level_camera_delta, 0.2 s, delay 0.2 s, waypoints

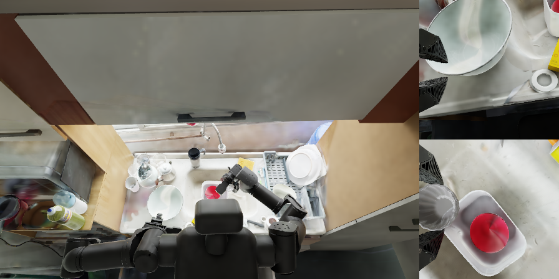R 103 1312 495, -5 100 6, -74 -8 67, 64. L -296 1251 279, -13 91 40, -22 36 -91, 23. Camera 1509, -1 84 54, 100 1 0

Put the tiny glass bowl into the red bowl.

R443514507499497500494 L500500500499500499501
